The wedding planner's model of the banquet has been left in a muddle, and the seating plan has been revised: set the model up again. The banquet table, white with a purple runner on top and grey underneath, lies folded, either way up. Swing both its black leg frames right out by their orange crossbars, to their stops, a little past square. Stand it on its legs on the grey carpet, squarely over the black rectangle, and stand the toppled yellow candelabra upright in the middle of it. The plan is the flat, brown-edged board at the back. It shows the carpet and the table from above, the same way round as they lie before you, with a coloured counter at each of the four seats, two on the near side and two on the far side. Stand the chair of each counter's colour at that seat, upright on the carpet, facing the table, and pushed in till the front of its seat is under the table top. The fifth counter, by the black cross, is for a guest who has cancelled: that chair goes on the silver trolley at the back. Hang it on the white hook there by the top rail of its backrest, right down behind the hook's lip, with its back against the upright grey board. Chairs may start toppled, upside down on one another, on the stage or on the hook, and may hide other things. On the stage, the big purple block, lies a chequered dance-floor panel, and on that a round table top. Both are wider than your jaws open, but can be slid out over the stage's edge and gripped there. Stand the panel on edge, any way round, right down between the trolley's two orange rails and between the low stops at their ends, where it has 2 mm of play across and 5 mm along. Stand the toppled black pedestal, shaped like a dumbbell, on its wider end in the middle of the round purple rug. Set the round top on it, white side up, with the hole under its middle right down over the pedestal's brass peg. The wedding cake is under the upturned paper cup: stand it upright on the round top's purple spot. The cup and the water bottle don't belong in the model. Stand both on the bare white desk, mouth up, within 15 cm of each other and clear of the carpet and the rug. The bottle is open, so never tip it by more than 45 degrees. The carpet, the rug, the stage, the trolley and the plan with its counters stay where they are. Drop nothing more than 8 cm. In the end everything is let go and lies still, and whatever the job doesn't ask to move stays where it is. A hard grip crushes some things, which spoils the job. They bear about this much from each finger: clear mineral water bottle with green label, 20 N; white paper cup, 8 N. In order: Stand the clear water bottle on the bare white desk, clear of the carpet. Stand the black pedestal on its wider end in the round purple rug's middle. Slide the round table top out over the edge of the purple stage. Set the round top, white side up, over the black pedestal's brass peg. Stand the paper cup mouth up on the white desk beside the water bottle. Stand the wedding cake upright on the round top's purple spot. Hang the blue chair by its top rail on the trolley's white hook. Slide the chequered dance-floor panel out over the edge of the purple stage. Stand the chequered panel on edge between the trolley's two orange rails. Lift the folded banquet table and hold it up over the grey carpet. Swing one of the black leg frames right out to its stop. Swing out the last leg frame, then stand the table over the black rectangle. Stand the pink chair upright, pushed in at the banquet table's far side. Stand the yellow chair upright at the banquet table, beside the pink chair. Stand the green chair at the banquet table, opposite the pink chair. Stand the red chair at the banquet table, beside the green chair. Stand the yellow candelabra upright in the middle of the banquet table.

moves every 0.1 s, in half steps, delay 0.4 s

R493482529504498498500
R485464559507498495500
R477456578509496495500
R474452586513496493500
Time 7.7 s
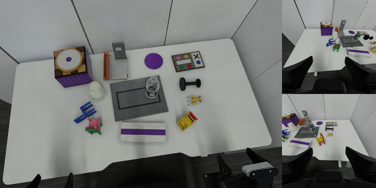C569 R578663259483554583598505517100 L433664242497557582600497506100

R474452586515494494500
R483462561513496495500
R479468560511494495500
R474472568511494493500
R467470581513492493500
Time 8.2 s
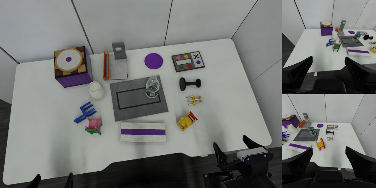C569 R574658270482553583598502519100 L433664242497557582600497506100

R473474559511494495500
R471476561513494495500
R467480567513492495500
R457480578514490498500
R451486579514488498500
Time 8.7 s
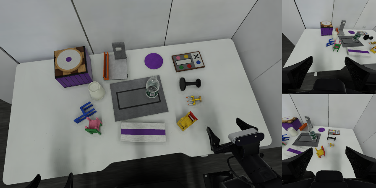C569 R569655283479549584597498525100 L433664242497557582600497506100

R447492579514486500500
R443498578512484499500
R440504574512482499480
R438510570510482501480
R438516568510482501489
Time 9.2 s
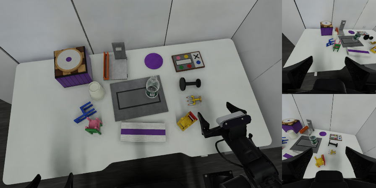C569 R562654297476545586595494530100 L433664242497557582600497506100

R459508548508488501500
R457516544508488501500
R451520545508486503500
R440530552508482505500
R456518537508486503500
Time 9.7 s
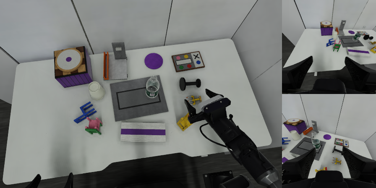C569 R550659310466543583591493541081 L433664242497557582600497506100

R454522531508486505500
R448530531507484507500
R440542536505482509500
R455526527505486507500
R453530521505484507500
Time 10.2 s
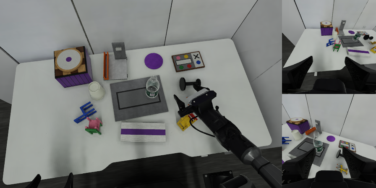C569 R542665317459542581588494548080 L433664242497557582600497506100

R450538519505482509500
R445546520503482510500
R456534515503486508500
R460524514503488508500
R464520514503490508500
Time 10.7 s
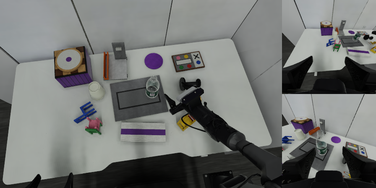C569 R533675322449539577583497556080 L433664242497557582600497506100

R466518514503492506500
R470516513503494506500
R477512512504494504500
R481508512504496504500
R483506512504496504500
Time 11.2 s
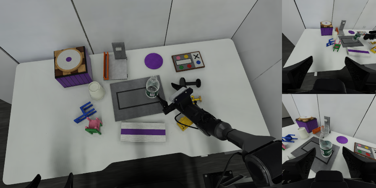C569 R525683325441537572578501563080 L433664242497557582600497506100

R483506510504496504500
R483506510504496504500
R483504508
R487500507
R491496505
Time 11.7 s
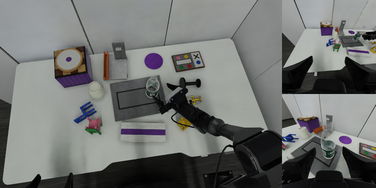C569 R521687326439536570576503565080 L433664242497557582600497506100

R495494506
R497494506
R497496506
R500498504
hold
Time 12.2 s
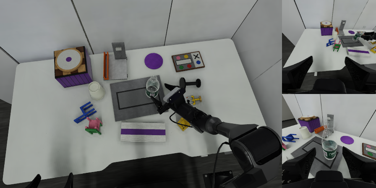C569 R520689326437535569575504566080 L433664242497557582600497506100

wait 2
R487506513
R473512527500498500500
R468516535
R470518533498498498500
R477518526
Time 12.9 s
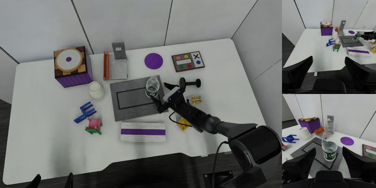C569 R519688327437534570575504566080 L433664242497557582600497506100

R482518520
R489514511
R495510506
R500506500496500498495
R502506500496500498495
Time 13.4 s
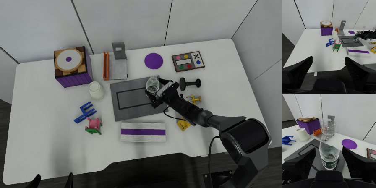C569 R513690334436533569574503568080 L433664242497557582600497506100

R502506498496500500493
R500504498496500500493
R500502498498500500493
hold
hold
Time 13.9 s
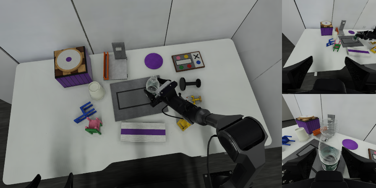C569 R512691335436533569574502567076 L433664242497557582600497506100

hold
hold
hold
hold
hold
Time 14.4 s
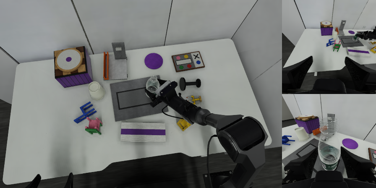C569 R512692335436534569574503567068 L433664242497557582600497506100

hold
hold
hold
R500500500500500500495
R500500500500500500495
R500500500500500500495
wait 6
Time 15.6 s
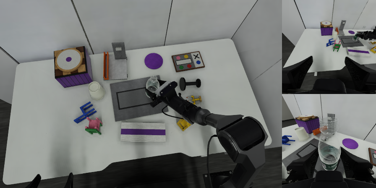C569 R512692335436534569574503567062 L433664242497557582600497506100

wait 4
R500500500500500500495
R500500500500500500495
hold
hold
hold
R500500500500500500495
R500500500500500500506
hold
hold
hold
R500486500
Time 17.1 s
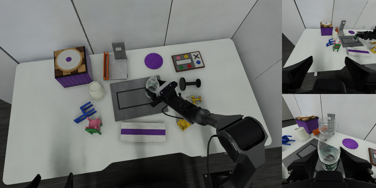C569 R512692335436534569574503567059 L433664242497557582600497506100

R500472500
R500452500
R498432502
R496438504506498505500
R493450505507498507500
R493464507507500507500
R495470508508500505500
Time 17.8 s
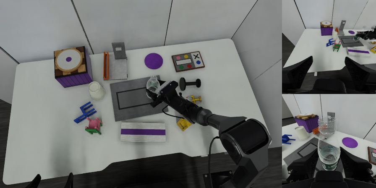C569 R513692334437538568574503567059 L433664242497557582600497506100

R495470510508500505500
R495468510508500505500
R495472508508500505500
R495480506506500505500
R498490502
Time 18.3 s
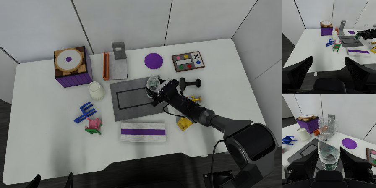C569 R513688333437539567574503568059 L433664242497557582600497506100

R498494502
hold
hold
hold
hold
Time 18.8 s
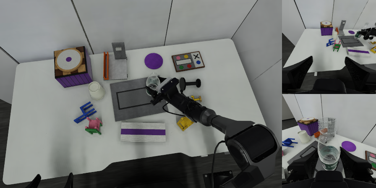C569 R512684334436536568573503568059 L433664242497557582600497506100

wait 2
R524480505498504500500
R545458509498508500500
R567450513498512498500
R581460517498514496500
R587474516496516496500
R591486514494516495500
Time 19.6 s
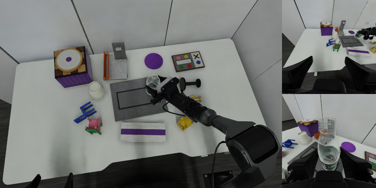C569 R512683335436535568574503567059 L433664242497557582600497506100

R591494512492516495500
R593498514492518495500
R564506507492512495500
R566510507494512497500
R574512508494514497500
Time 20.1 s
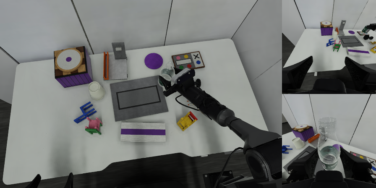C569 R528670340443532576580503559059 L433664242497557582600497506100

R589510512494518497500
R566510507496512498500
R566512507496512498500
R571514510496512498500
R585516513496516498500
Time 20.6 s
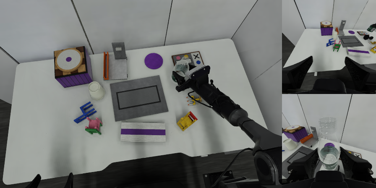C569 R543668343451533581586503551059 L433664242497557582600497506100

R564516507496512500500
R563518509496512500500
R569522512496514500500
R585526515494516499500
R565524511494512499500
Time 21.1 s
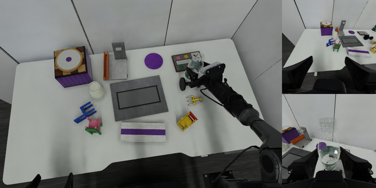C569 R557668347459533585590502543059 L433664242497557582600497506100

R565526513496512500500
R569528516498512500500
R582532519498516500500
R563526515496512498500
R563530515496512498500
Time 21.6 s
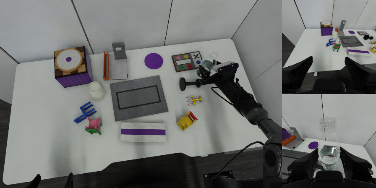C569 R571669349467533588594503534059 L433664242497557582600497506100

R569536516498514498500
R583544517498516498500
R561536513498512498500
R561540513498512498500
R559544513498512498500
